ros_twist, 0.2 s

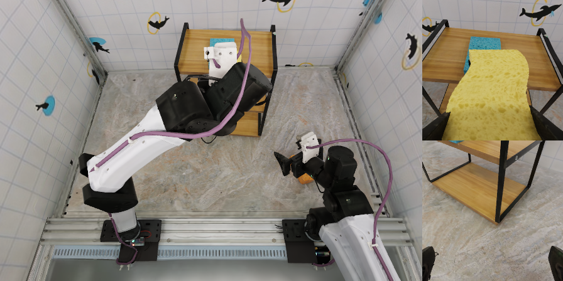R 228 -221 171, 80 44 -40, 50 -87 5, 95. L 280 -13 438, 92 -7 -38, -4 -100 8, 57. Camera -121 2 845, 49 4 -87, 0 -100 -4

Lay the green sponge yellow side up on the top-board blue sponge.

right_twist: {linear: {x: 0.001, y: -0.024, z: -0.004}, angular: {x: 0.06, y: 0.08, z: -0.06}}
right_gripper: {position: 0.095}
left_twist: {linear: {x: 0.017, y: -0.006, z: 0.005}, angular: {x: 0.12, y: -0.09, z: 0.05}}
left_gripper: {position: 0.016}
